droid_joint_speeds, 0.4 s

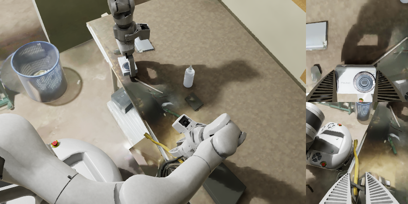R joints 13 -66 -81 -77 16 9 74, 471 -290 65, -10 41 -91, 97 23 0, 36. L joints -38 18 114 -48 -131 67 24, 569 140 49, 2 -1 -100, -33 -94 0, 102. Camera 97 -619 1127, 34 42 -84, 79 -61 1

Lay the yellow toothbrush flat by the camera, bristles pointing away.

[0.03, 0.03, -0.18, -0.14, 0.01, -0.13, -0.19, 0.70, -0.05, 1.09, -0.06, -1.70, 0.30, -0.97, 0.28, 0.20]
